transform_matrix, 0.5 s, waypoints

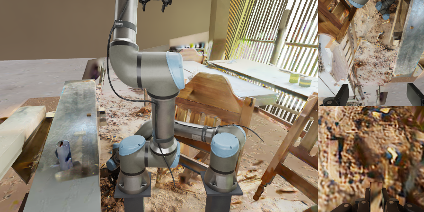R 454 386 19, -38 5 -92, 14 99 0, 19. L 293 107 1198, 59 18 -78, -25 97 4, 88. Camera -853 108 1151, 93 -2 -36, -3 -100 0
right matrix: -0.916 0.137 -0.378 0.454 0.125 0.991 0.054 0.386 0.382 0.002 -0.924 0.019; gripper: 0.019
left matrix: -0.766 -0.245 0.594 0.293 -0.169 0.969 0.182 0.107 -0.620 0.039 -0.783 1.198; gripper: 0.088

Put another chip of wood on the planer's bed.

right matrix: -0.916 0.136 -0.379 0.479 0.126 0.991 0.052 0.383 0.382 0.000 -0.924 0.080; gripper: 0.000
left matrix: -0.767 -0.246 0.593 0.293 -0.169 0.969 0.183 0.107 -0.620 0.040 -0.784 1.198
